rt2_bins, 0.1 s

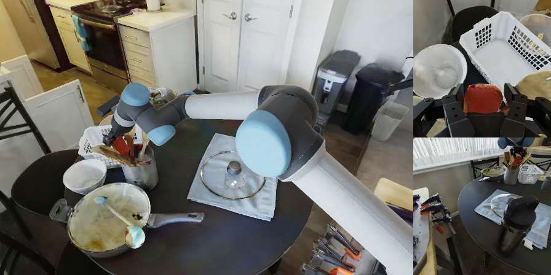R 948 226 210, 55 12 -82, 23 -97 1, 59. Camera 203 549 825, 51 -57 -64, -75 -66 -1

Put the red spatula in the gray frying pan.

0 128 128 128 128 128 128 198
